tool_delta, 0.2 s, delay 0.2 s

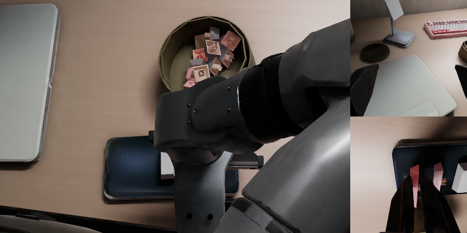R -113 675 177, -5 100 6, -100 -5 5, 7. L -459 518 231, 51 26 82, 86 -3 -52, 82. Camera 708, -22 92 32, 97 23 0

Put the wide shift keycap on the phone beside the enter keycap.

R505499505500501499493 L500500500500500500500
